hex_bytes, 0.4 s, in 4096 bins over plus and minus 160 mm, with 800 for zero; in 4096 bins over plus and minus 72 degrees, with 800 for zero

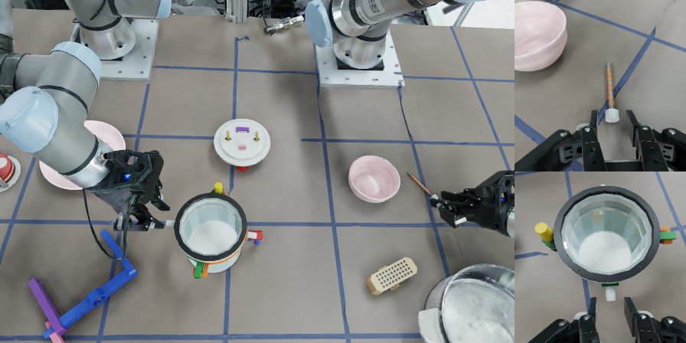R -152 674 287, 41 91 -6, -16 1 -99, 34. L 482 778 387, -39 71 58, 83 0 56, 34. Camera 801, 5 86 50, 100 -5 0

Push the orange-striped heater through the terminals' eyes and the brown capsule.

8008008008008008009DD7FD7FB8227F37FF803FFF
